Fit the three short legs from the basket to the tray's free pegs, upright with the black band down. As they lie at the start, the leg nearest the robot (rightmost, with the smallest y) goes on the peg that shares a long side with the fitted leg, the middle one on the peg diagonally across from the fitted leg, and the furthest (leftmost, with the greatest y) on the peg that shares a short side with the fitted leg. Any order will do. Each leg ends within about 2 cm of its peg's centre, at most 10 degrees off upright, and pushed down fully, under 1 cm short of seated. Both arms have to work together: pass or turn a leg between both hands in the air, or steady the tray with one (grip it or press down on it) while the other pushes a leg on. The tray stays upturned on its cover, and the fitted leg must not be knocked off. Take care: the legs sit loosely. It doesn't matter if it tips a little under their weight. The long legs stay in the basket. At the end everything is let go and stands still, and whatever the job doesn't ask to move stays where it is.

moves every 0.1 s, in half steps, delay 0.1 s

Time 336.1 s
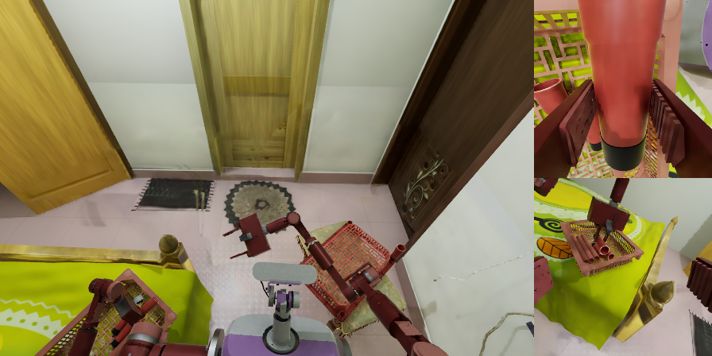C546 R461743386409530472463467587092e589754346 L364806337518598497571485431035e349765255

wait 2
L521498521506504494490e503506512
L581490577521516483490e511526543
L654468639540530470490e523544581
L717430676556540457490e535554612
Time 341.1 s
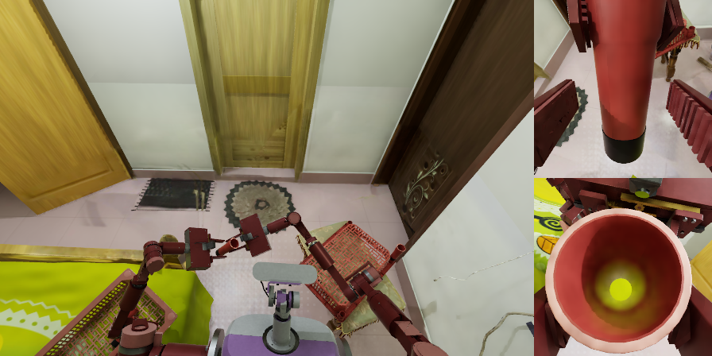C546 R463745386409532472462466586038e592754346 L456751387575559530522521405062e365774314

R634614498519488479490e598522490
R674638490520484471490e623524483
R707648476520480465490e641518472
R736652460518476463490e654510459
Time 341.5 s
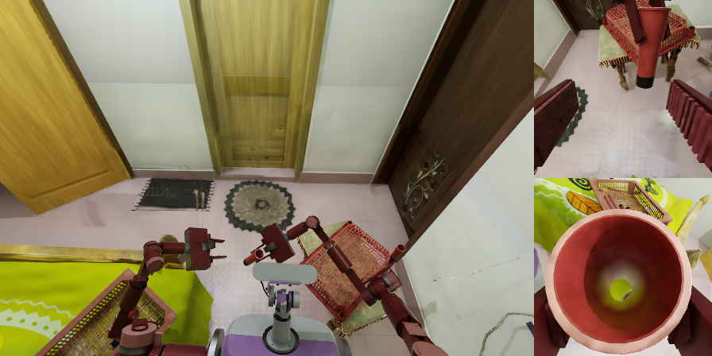C546 R494770384420551469446462576038e613758343 L456751387575559530522521405062e365774314

R753644439512472461490e659500447
R760626421506470460490e655488437
R755600407502470462490e644478432
R739574400498470466490e630468428
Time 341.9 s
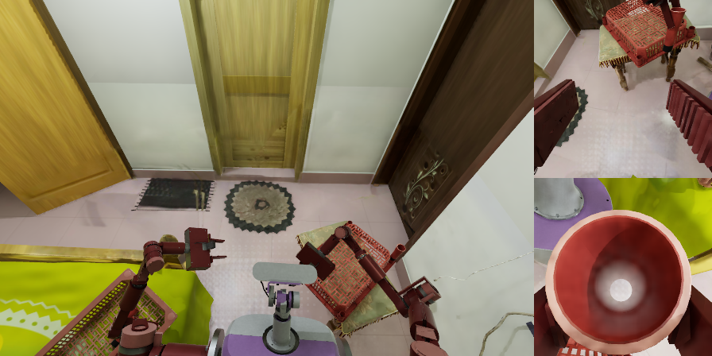C546 R548799370447574459422475557038e644757332 L456751387575559530522521405062e365774314

R711548402492472470490e608464434
R675528412491478475490e587464441
R628514430493484482490e563470454
R576506460495492490490e536480472
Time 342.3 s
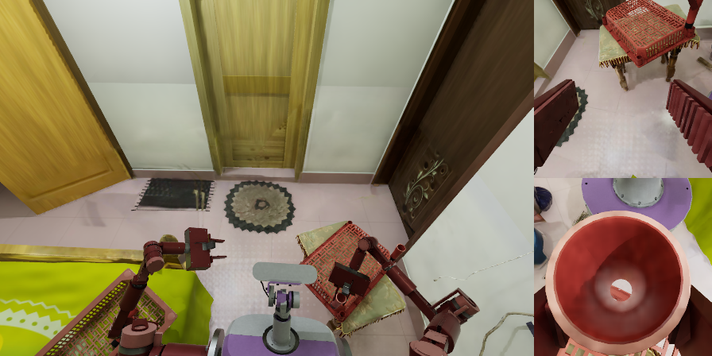C546 R590808350472580447409495541038e666751320 L456751387575559530522521405062e365774314

R527502484e513492489
R504500498
hold
hold
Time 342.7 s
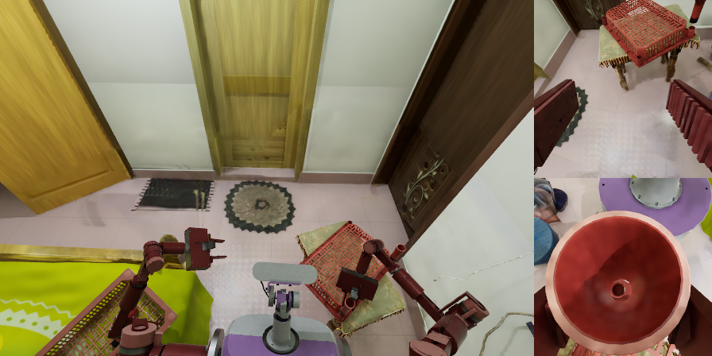C546 R596809346476580445408499539038e670749316 L456751387575559530522521405062e365774314

hold
R502506498
R504512496
R504512498
R502512498498500500490
R502510498
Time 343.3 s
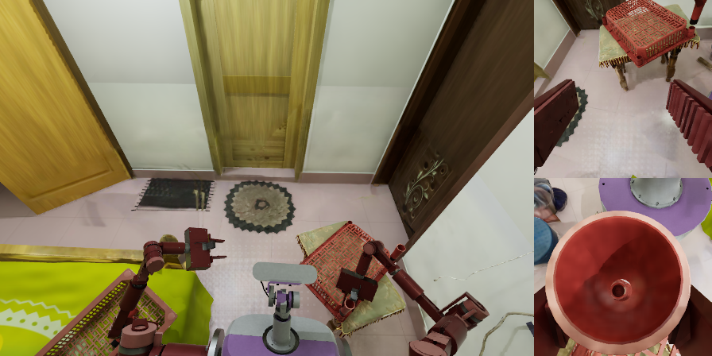C546 R597811345476580445408499539038e670749316 L456751387575559530522521405062e365774314

R504508498
R502508498
R502508498
R502506498
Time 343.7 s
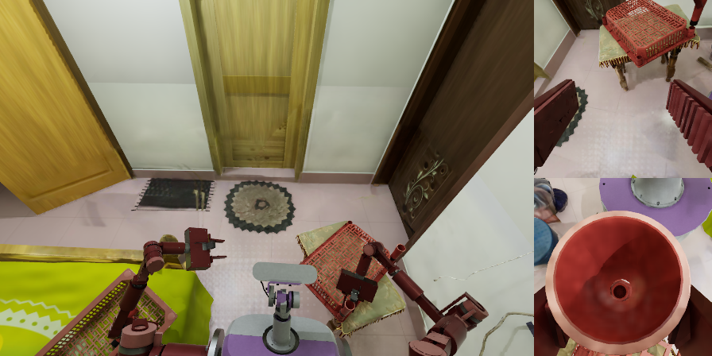C546 R597812345476580445408499539038e670750315 L456751387575559530522521405062e365774314

R500506500
R500506500
R500504500
R500504500
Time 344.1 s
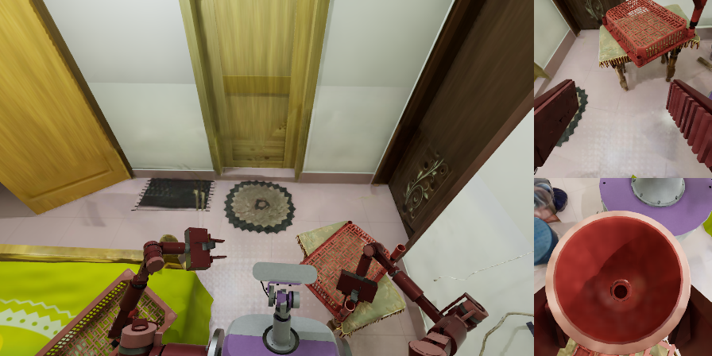C546 R597814345476580445408499539038e670750315 L456751387575559530522521405062e365774314

R500506500
hold
R500502500
R500504500
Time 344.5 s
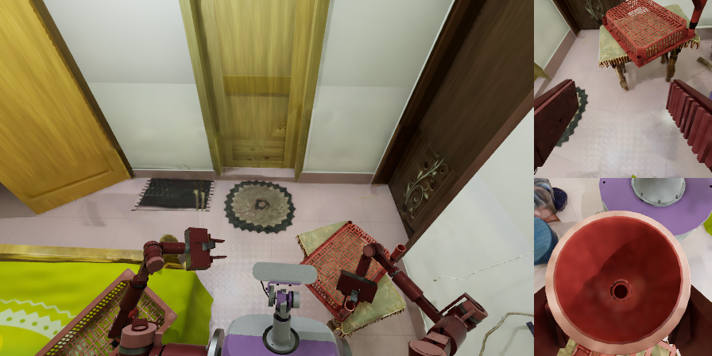C546 R597815345476580445408499539038e670750315 L456751387575559530522521405062e365774314

R500506500
R500506500
R500504500
R500504500
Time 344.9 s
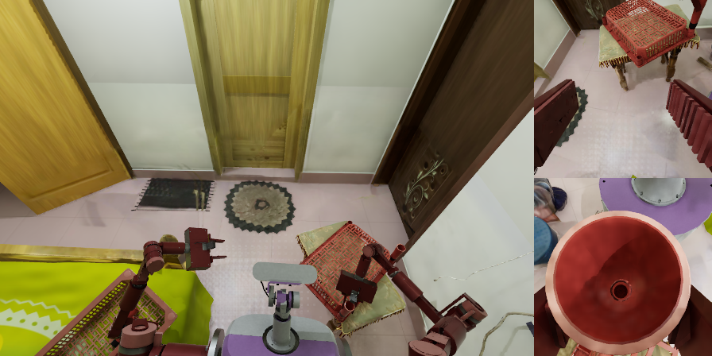C546 R597816345476580445408499539038e670751315 L456751387575559530522521405062e365774314

R500504500
hold
hold
hold
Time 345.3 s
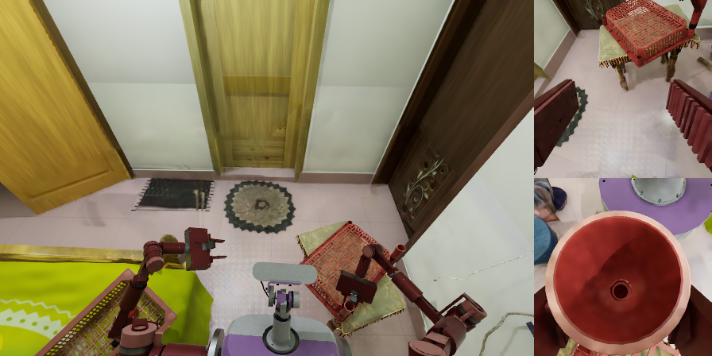C546 R597816345476580445408499539038e670751315 L456751387575559530522521405062e365774314

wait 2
R502502500
R502504500
R502504500
R502504500
R500504500
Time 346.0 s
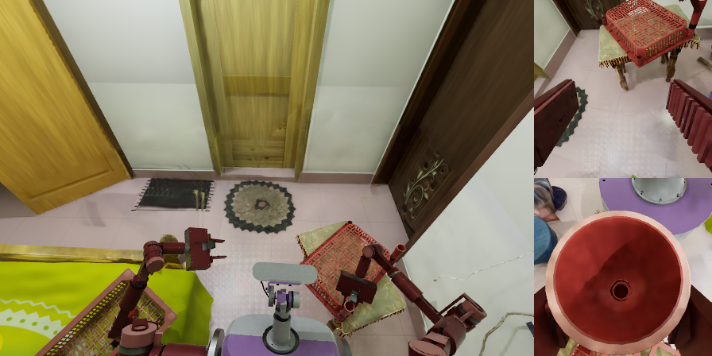C546 R597817345476580445408499539038e670751314 L456751387575559530522521405062e365774314

R500504500
R500506500
R500506500
R500504498
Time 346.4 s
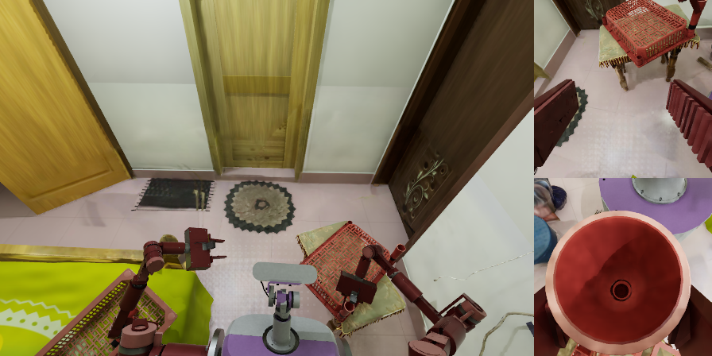C546 R598818345476580445408499539038e669751314 L456751387575559530522521405062e365774314

R500504500
hold
R500504500
R500504500
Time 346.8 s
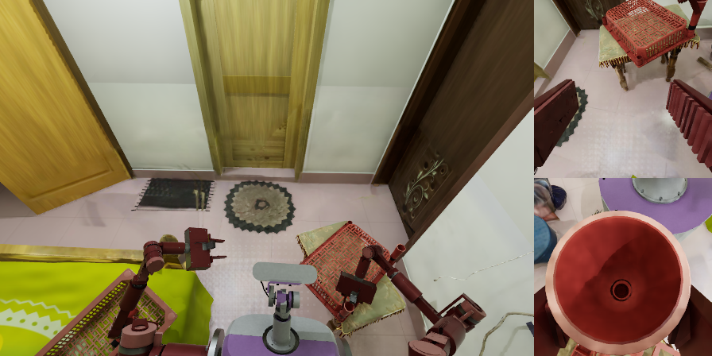C546 R598819345476580445408499539038e669752314 L456751387575559530522521405062e365774314

R500504498
R500504500
R500506500
R500506500
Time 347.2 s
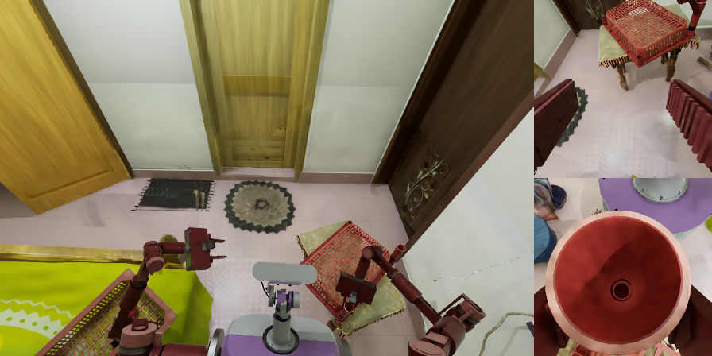C546 R598820345476580445408499539038e669752314 L456751387575559530522521405062e365774314

R500504500
hold
R500502500
R500504500
R500506498
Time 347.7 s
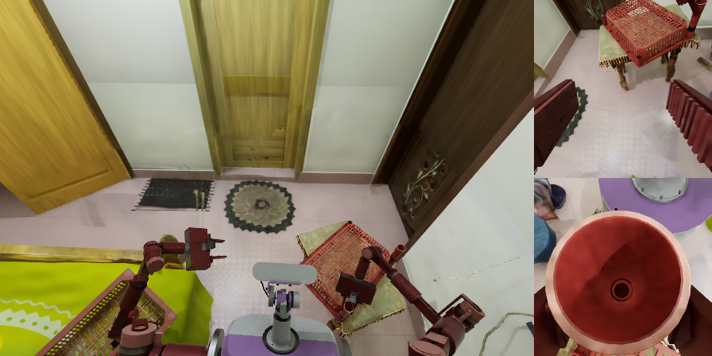C546 R598821345476580445408499539038e669752314 L456751387575559530522521405062e365774314

R500506500
R500504500
R500504500
R500504500
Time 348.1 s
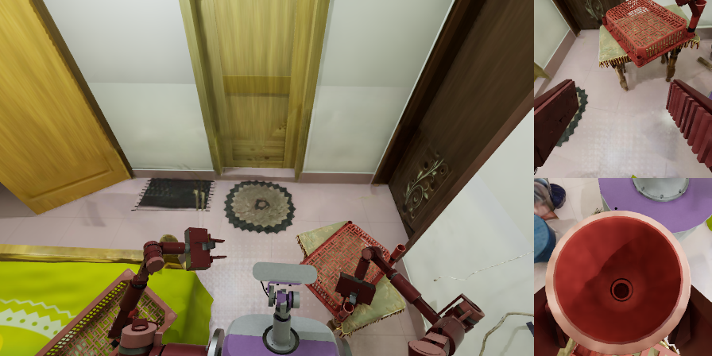C546 R598822345476580445408499539038e669753314 L456751387575559530522521405062e365774314

R500504500
hold
R500500500
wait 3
R500500500500500500530
R500500500500500500530
R500500500500500500522
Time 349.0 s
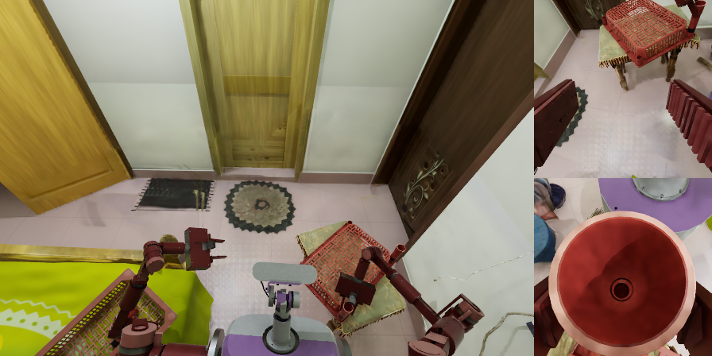C546 R598822345476580445408499539056e669753314 L456751387575559530522521405062e365774314

hold
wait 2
R500482502
R502464502
R502440504
